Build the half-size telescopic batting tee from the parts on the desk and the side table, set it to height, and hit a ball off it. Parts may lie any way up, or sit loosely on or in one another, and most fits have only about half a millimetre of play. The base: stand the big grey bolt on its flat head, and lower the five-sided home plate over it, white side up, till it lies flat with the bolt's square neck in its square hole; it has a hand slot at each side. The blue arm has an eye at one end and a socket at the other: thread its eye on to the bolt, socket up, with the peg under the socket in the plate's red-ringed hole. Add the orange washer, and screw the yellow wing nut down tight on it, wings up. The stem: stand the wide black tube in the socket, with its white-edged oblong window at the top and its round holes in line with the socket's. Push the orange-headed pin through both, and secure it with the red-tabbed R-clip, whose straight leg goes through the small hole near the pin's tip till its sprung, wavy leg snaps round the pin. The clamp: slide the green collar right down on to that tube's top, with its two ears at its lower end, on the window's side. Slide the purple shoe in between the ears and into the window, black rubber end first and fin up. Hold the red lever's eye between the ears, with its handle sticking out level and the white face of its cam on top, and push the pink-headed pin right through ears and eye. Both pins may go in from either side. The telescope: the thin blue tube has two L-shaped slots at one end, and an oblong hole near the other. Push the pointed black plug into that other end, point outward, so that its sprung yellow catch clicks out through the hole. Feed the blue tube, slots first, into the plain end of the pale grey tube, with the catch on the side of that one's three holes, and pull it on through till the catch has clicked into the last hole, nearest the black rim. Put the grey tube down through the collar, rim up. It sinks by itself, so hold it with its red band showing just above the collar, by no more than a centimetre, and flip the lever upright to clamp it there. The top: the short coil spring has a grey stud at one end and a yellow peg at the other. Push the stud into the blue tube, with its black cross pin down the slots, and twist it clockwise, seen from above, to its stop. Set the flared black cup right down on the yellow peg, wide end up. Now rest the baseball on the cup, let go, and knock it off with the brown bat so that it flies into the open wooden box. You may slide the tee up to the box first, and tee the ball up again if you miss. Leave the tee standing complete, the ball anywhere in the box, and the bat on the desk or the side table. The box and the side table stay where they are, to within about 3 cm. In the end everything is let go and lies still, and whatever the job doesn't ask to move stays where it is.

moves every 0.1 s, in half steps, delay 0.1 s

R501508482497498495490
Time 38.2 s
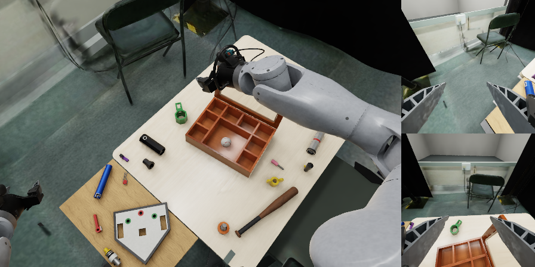C562 R505660391444556561573497569078e599612299 L372698315479561576597504524079e409631196

R504518462493496491490
R506526442492494488494
R509532433490492486500
R509532433489492484500
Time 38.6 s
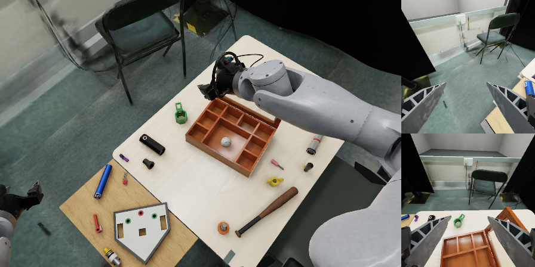C562 R506663383446561557570496571069e601610298 L372698315479561576597504524079e409631196

R511532435491494484500
R508532430491492484500
R509536426489492484500
R506520454493496491500
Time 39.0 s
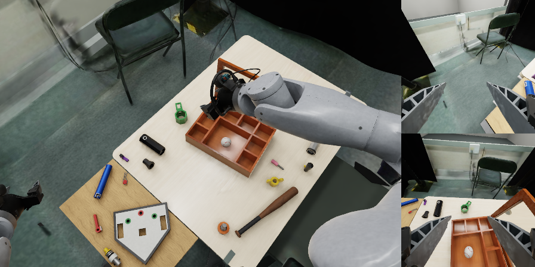C562 R508669370450571550566493575069e604607297 L372698315479561576597504524079e409631196

R506520454493494491500
R510528443490494486500
R508534428489492484500
R504520454493494491500
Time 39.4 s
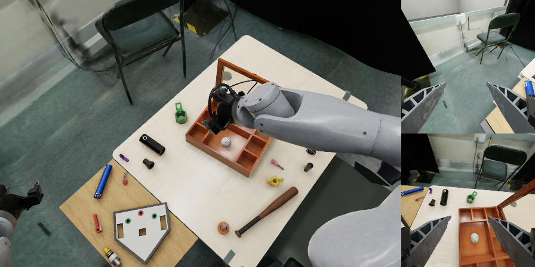C562 R509674359455578544562492578069e605605296 L372698315479561576597504524079e409631196

R506520454491494490500
R510526441490494486500
R506532428488492486500
R504522454493496491500
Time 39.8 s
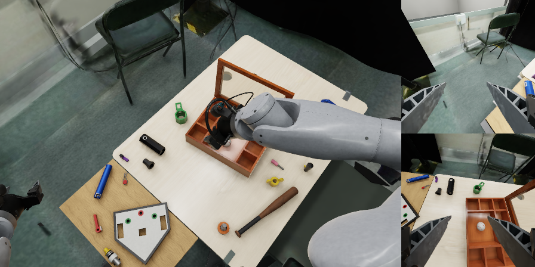C562 R510678349460584537558492581069e606605295 L372698315479561576597504524079e409631196

R504520454493496491500
R505526438490492488500
R505532426488490486500
R504520454493496491500
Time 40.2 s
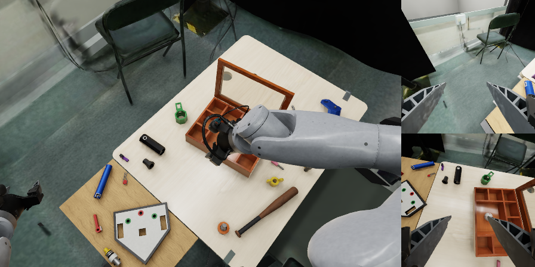C562 R511683338466589531554492584069e606605295 L372698315479561576597504524079e409631196

R502520452491496490500
R506526440490494488500
R503532425488490488500e490508509
R503520450491494490500e492500511
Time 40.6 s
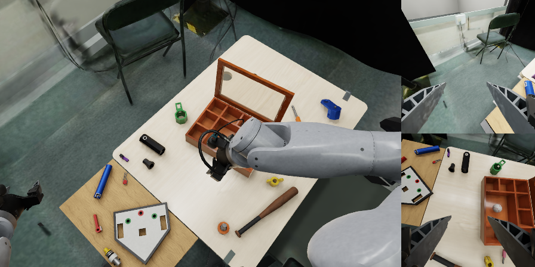C562 R513688327472593524551493586069e605608295 L372698315479561576597504524079e409631196

R499514459493494491500
R501520447494494489500
R502528427490492486500
R501520449491494492500
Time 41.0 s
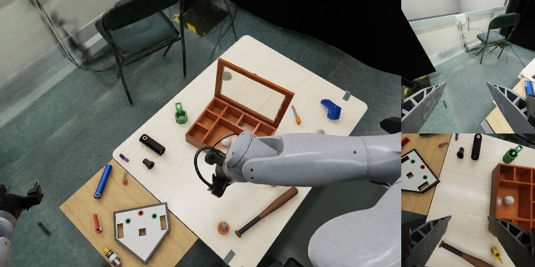C562 R514692317480596518547493588069e603610296 L372698315479561576597504524079e409631196

R500520451491494492500e486508512
R506524440490494486500e481512515
R502524431490492486500
R495514459495492493500
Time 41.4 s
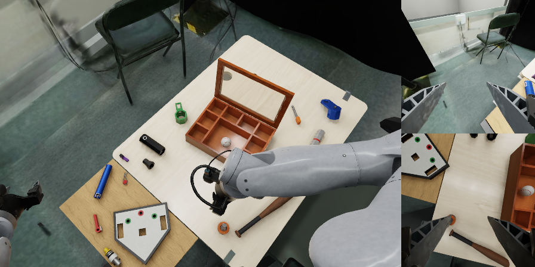C562 R516697306488599511543495590069e600613298 L372698315479561576597504524079e409631196

R497516459493494495500
R503518456493494491500e481508515
R504520450491494490500e477506518
R499512469495496493500
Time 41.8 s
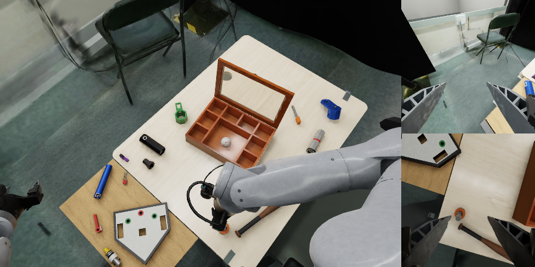C562 R516701296494600505539498592069e597617299 L372698315479561576597504524079e409631196

R498510475497498495500
R499506484
R500506486498498498500e487492516
R501508484496498497500e484490520
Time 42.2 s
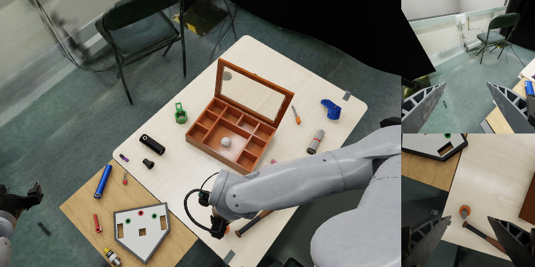C562 R517703292497600503538498593069e594618301 L372698315479561576597504524079e409631196

R498504489498498498500
R498504489498498498500
R500506486
R500506486499498496500
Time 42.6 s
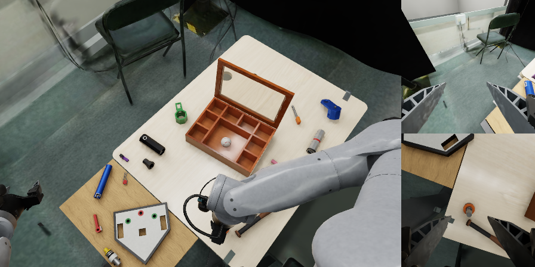C562 R517704289498600501536499593069e592617303 L372698315479561576597504524079e409631196

R502504488e483492517
R497502493e487488516
R497498508
R497500504
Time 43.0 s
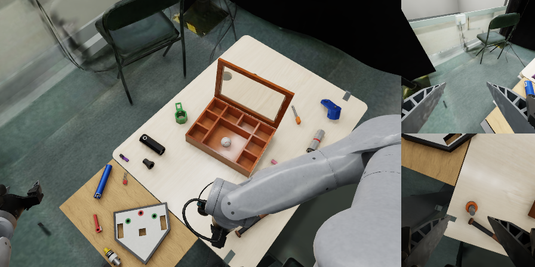C562 R517705287500600501535499594069e590617305 L372698315479561576597504524079e409631196

hold
hold
hold
R502520502498500502485
R506540503496502501485
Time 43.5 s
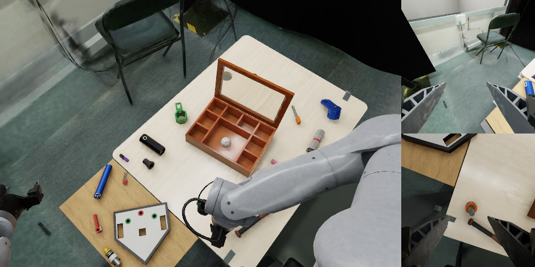C562 R517705288500600501535500594066e590617305 L372698315479561576597504524079e409631196

R514548502496502497492
R510542500
R507534497496500499500e486496512
R505528497e485492516
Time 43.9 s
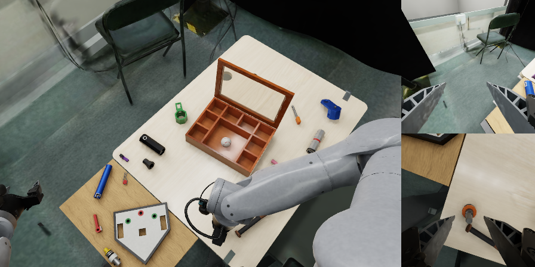C562 R518714288500600498536502593055e589618305 L372698315479561576597504524079e409631196

R502514511
R499512506
R500514500
R500516498
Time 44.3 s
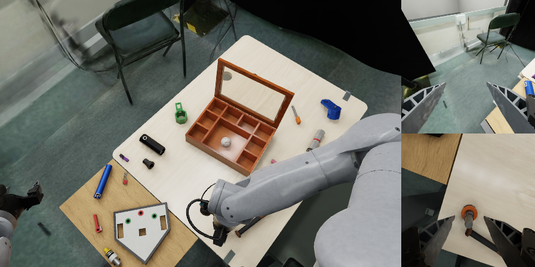C562 R518717289500600498536502593055e587617307 L372698315479561576597504524079e409631196

R501514496e486496512
R501514496e484494513
R497510504
R497506504
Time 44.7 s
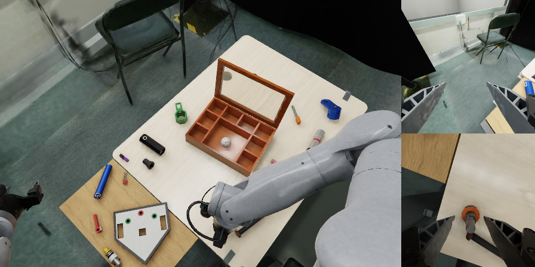C562 R519720288500600497536503593055e585617308 L372698315479561576597504524079e409631196

hold
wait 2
R500502500
R500504500
R500502500500502500460
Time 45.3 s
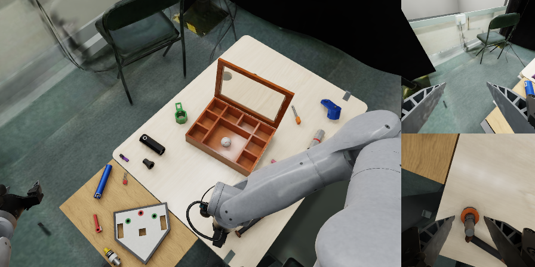C562 R518721288500600498536502593055e585618308 L372698315479561576597504524079e409631196

R500500498500500500460
R502500498500500500460
R502502498500500500474
R502502498498500500474
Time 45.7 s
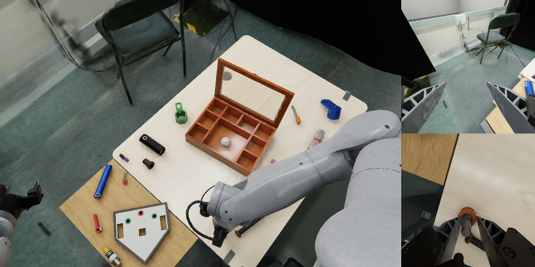C562 R518721289500600498536502593026e585618308 L372698315479561576597504524079e409631196

R502502498498500500474
hold
hold
hold
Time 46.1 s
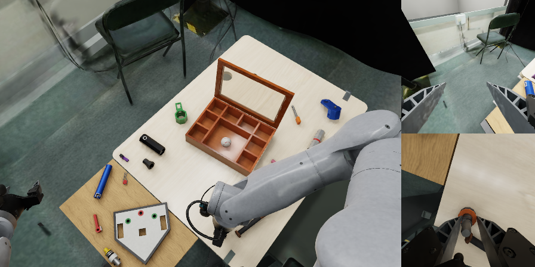C562 R518721288499600498536502593026e585618308 L372698315479561576597504524079e409631196

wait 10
R502500498500500498529
R502500498500500498529
R502502498500500500524
R502502498500500500506
R502500498
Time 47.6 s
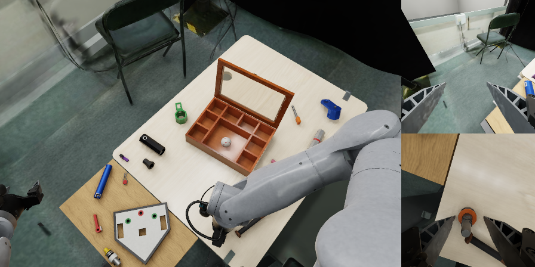C562 R518721288500600498536502593054e585618308 L372698315479561576597504524079e409631196

R502500498
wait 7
R501502496
R501506494502500500500
R499506494
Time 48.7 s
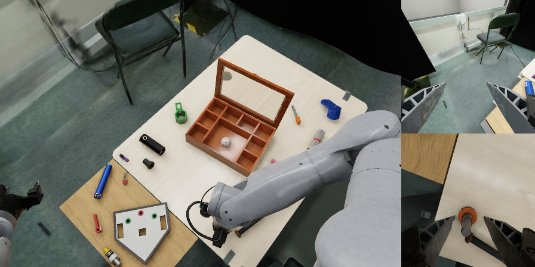C562 R518721288500600498536502593054e585618308 L372698315479561576597504524079e409631196

R497506491502500500500
R497504495
R499502496e493496507
Re493494507
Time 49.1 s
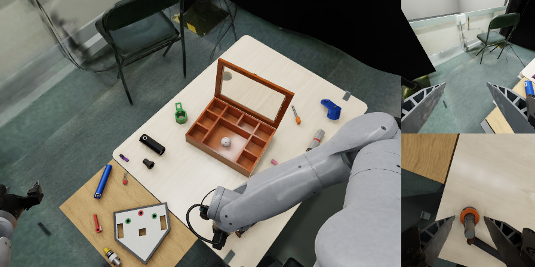C562 R519722287500600499537501593054e584619308 L372698315479561576597504524079e409631196

R497498506
R495498503
hold
hold
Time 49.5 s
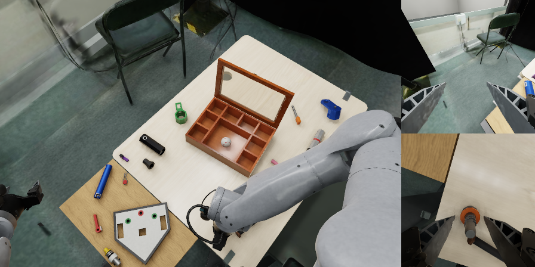C562 R519722287500600499536501593054e583618309 L372698315479561576597504524079e409631196

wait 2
R498500502502500500460
R500500502502500500460
R500500500500500500460
R500500500500500500466
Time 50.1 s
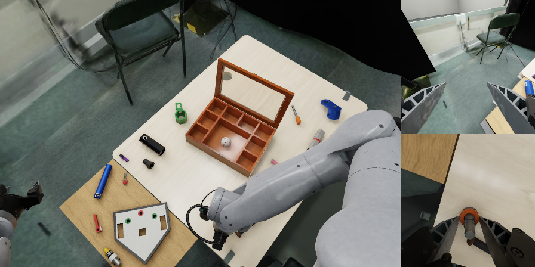C562 R518722287500600500537500593035e583618309 L372698315479561576597504524079e409631196

R500500500500500500466
R500500500500500500466
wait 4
R500490500
R500480500
R500470502
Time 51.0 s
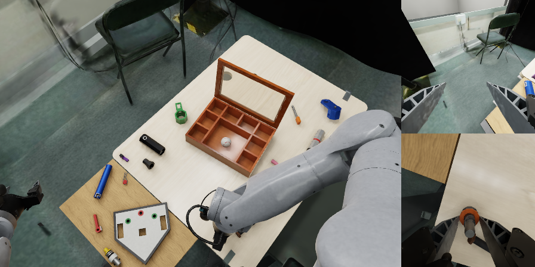C562 R518721287500600500537500593035e584618309 L372698315479561576597504524079e409631196

R499468504
R499466504
R501466504
R499462504e505472509
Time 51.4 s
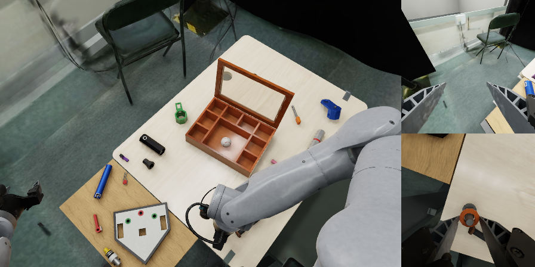C562 R518715287500600500537500593035e585615309 L372698315479561576597504524079e409631196

R499458504e504470511
R497472506
R499490506
hold
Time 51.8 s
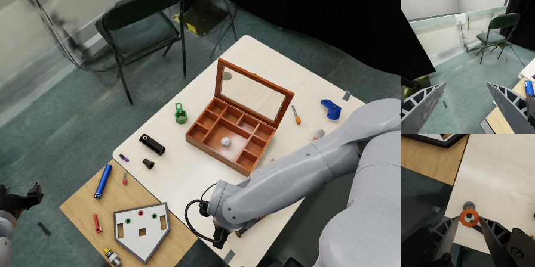C562 R518709287500600500537500593035e586611310 L372698315479561576597504524079e409631196

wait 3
R506488513
R508476524
R514486551
R517502568
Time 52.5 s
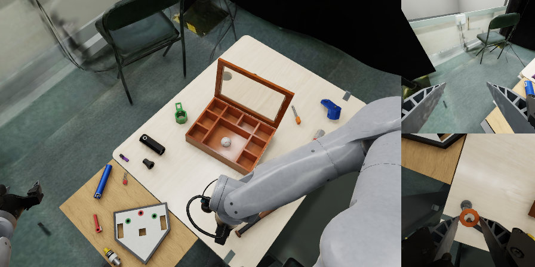C562 R519706290500600499536501593035e588609310 L372698315479561576597504524079e409631196

R520508562
R516526549
R511542540e490492510
R513542533e486492512
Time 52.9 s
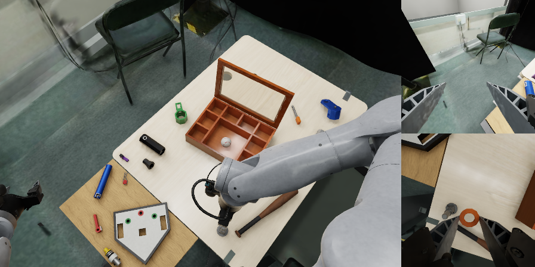C562 R522710300499600500536501593035e591606309 L372698315479561576597504524079e409631196

R504534523
R500534514
R501532504
R502522498
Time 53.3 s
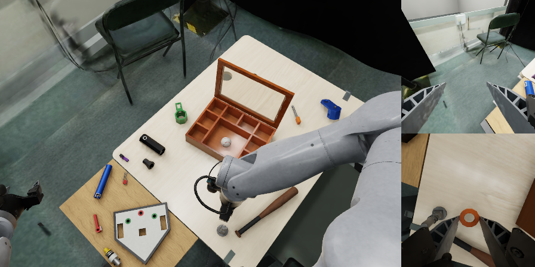C562 R523717305500600501537500593035e588607311 L372698315479561576597504524079e409631196

R502518498
R500518498e486496510
R500518498e484496511
R497514504
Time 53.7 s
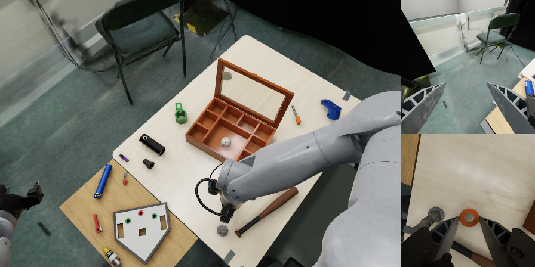C562 R524721304500600500537500593035e586608312 L372698315479561576597504524079e409631196

R497510504
R498512500
R498514498
R500510498
